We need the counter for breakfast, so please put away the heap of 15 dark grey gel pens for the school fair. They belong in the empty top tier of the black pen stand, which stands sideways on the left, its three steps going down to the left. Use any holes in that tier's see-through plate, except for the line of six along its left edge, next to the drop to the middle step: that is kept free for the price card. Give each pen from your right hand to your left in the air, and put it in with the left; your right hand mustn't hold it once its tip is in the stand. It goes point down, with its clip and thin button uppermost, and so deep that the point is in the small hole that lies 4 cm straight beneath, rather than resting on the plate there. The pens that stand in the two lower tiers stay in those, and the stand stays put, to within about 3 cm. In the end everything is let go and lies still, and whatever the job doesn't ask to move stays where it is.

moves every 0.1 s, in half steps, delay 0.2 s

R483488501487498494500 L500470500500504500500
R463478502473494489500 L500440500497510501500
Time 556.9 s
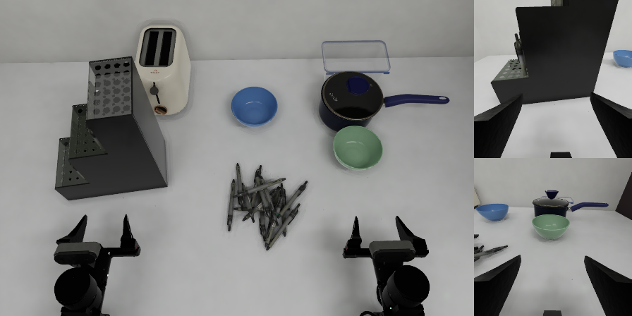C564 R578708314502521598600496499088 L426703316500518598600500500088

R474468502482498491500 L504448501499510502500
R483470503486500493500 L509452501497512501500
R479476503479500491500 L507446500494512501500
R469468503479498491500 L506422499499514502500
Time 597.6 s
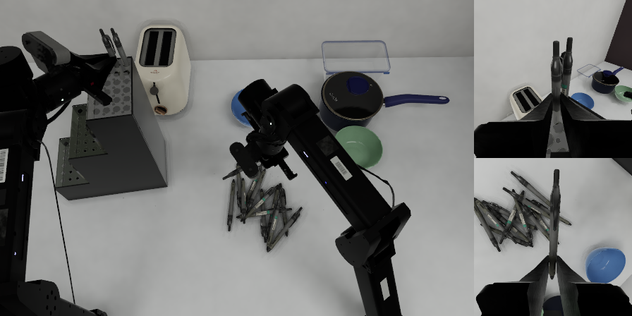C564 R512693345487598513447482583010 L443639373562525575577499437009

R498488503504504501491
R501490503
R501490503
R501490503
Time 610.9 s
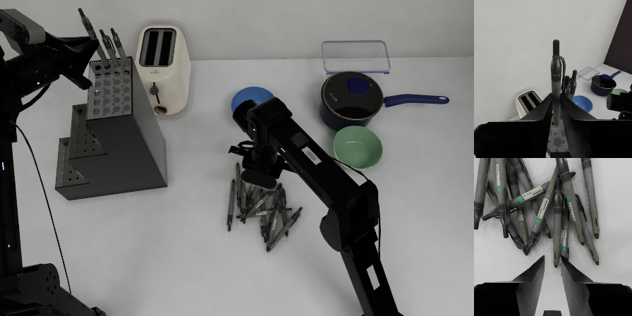C564 R514724344499600491406502535021 L439630372562526574577497437010

R498522506
R499514504 L498498503
R498514506 L496500507
R499512504499500502478 L494500501
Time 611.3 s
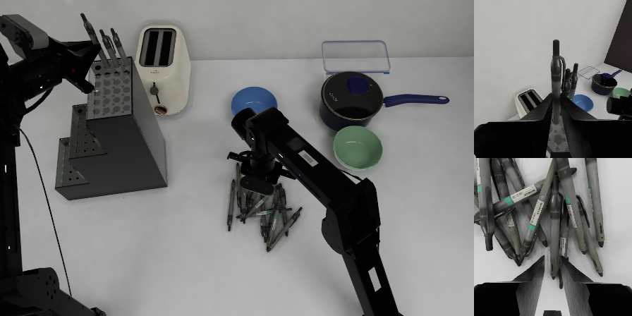C564 R513727344498600493406500535021 L439631372562525574577498437010

R499512504499500502478 L492500494
R501510503500500500490 L496500492
R501510503500500500491 L504498491
R501496503500500500491 L502498497
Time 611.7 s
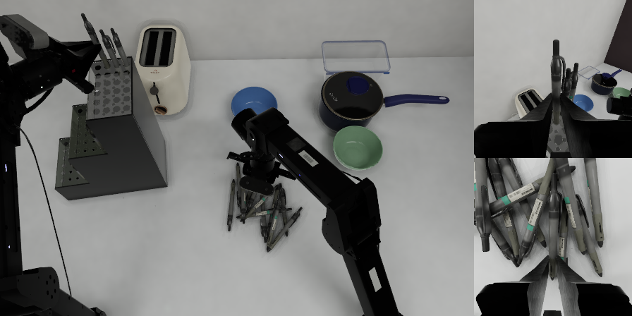C564 R513728344497600493406500535010 L438631372562526574577498436010

R502484501 L496500502
R502456501 L499500502
R503432499 L503502502
R503428499503516502491 L502514501
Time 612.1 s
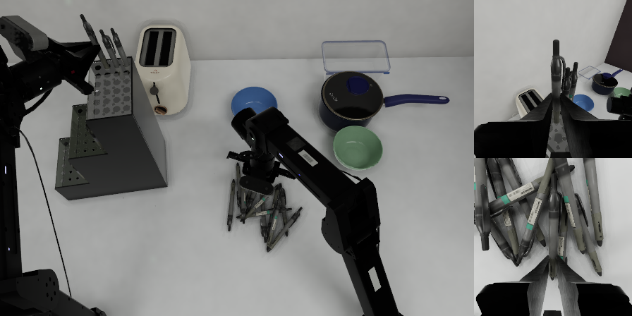C564 R513725345497600493406500535010 L438631372562525575577498437010

R503438495506530502491 L502524501
R499438497509538504491 L500530500
R496432502513540506491 L500528500
R498432503513540506491 L500522500
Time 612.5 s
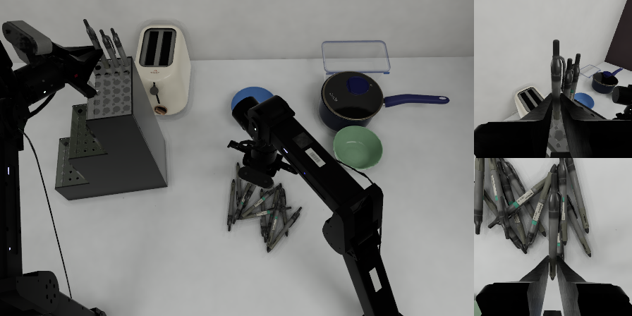C564 R513714345494600497412497548010 L439636372562526574577498437010

R498434503513542506491 L500518500
R499456502509528504491 L501508498
R499460502508524506491
R499458504508524506491
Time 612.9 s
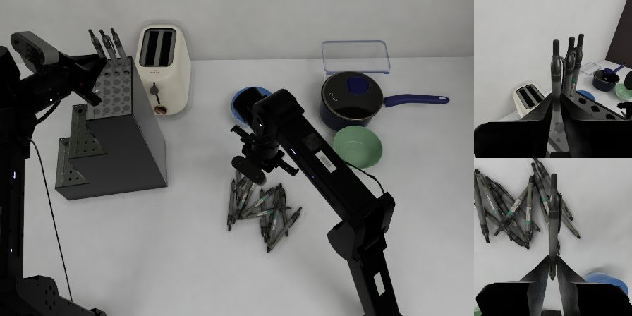C564 R512704345490599505425489566010 L439640372562525574577499436010

R499454504508526506491
R499466502507516504491
R500474500505514503491
R499472502505514503491
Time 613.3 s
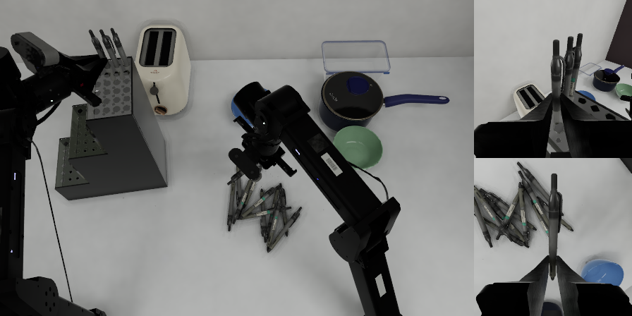C564 R511698346488599509434485574010 L439640372562525575577499436010

R499470502508514503491
R499474502506512502491
R501476503505512503491
R501476503505512503491
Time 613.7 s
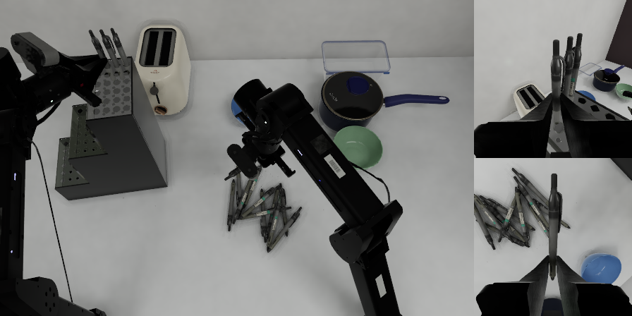C564 R511695346488599512440483578010 L439640372562525575577499436010

R501480503505512503491
R501482503506508502491
R501486503504504501491
R501488503
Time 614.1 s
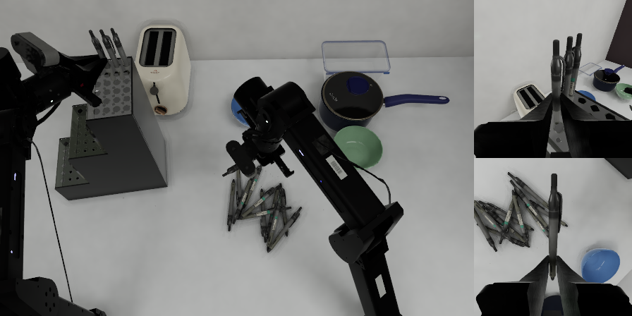C564 R511693346487598513445482581010 L439640372562525575577499436010

R501490503
R501494503
R501492503
R499494502
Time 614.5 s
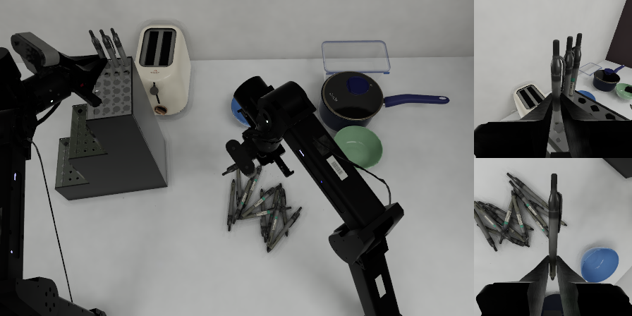C564 R511692346487598514445481581010 L439640372562525575577499436010

R500496500
hold
hold
hold
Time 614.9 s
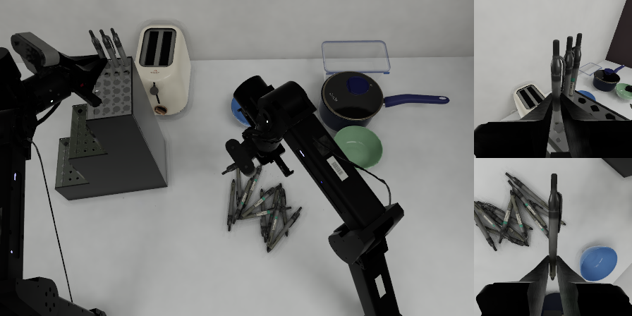C564 R511692346487598515446480582010 L439640372562525575577499436010

R500486500501510506491 L499500502497500501514
R499472497501520513491 L499500502497500501509
R499464494501526517491 L500500500498500499505
R496464492499526519491
R494468491498526518491 L492496490
R493470488498526518491 L485492480
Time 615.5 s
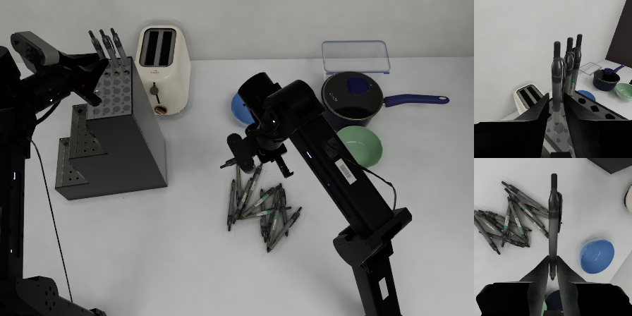C564 R511686346483597518457476587010 L439640372562526574577499436018

R494468487499526519491 L480480462500502500508
R493468486499526519491 L477472451500502500508
R488470485498526521491 L495472439500502500505
R490470483497526519491 L512478431
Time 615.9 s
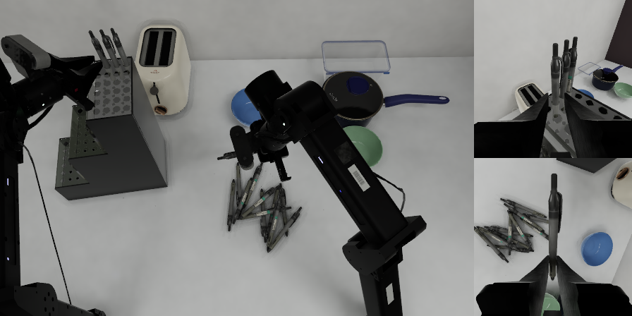C564 R511680343476595522477473593010 L435637367561526575578499437024

R490470483496526521491 L522486431
R491470482496524521491 L524492432
R489472481496524521491 L527494434493502496500
R489472481497524522491 L530496434491502492500
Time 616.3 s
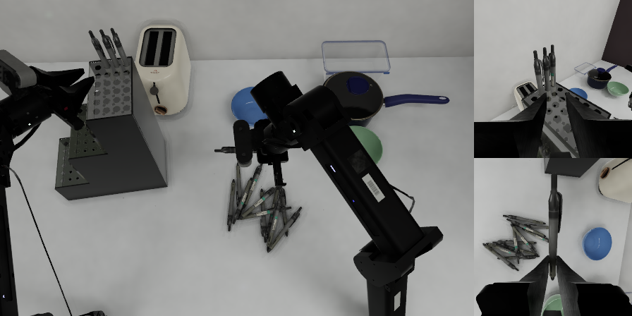C564 R511675340471593524493473596010 L437633355561525575578500437025

R487472479497524522491 L534500439488500485500
R489470481497524522491 L539502442483498482500
R489470481496524521491 L546502446483496479500
R489470481496524521491 L548504450481496478500
